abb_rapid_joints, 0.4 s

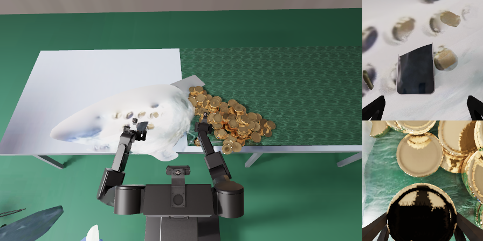R joints -29 4 22 -70 -10 -30 71, 544 -157 51, 42 -8 -91, -18 -98 0, 72. L joints 14 -31 -10 103 35 1 -68, 469 277 168, 64 -18 -75, -26 -97 1, 99. Camera -116 -24 1392, 47 2 -88, 0 -100 -2
T_ROB_R: MoveAbsJ [-28.6,3.7,22.1,-69.9,-10.1,-29.9,71.3], vmax, fine, tool0;
T_ROB_R: g_MoveTo 72.1;
T_ROB_L: MoveAbsJ [13.9,-31.4,-10.5,103.3,34.6,1.4,-67.5], vmax, fine, tool0;
T_ROB_L: g_MoveTo 99.5;

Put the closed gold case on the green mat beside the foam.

T_ROB_R: MoveAbsJ [-28.4,8.8,28.1,-73.1,-19.4,-6.8,70.0], vmax, fine, tool0;
T_ROB_R: g_MoveTo 31.9;
T_ROB_L: g_MoveTo 100.0;
